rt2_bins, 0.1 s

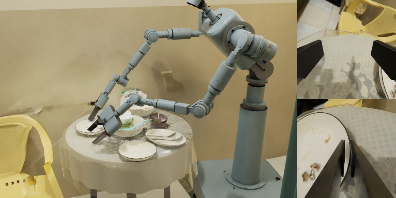R 782 -196 42, 55 27 -79, 10 -96 -26, 8. L 749 141 85, 74 -4 -68, 31 -87 38, 88. Camera 624 1774 882, -10 -93 -34, -99 11 0

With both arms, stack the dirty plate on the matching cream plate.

0 128 128 128 128 128 128 248 129 109 127 122 123 122 1
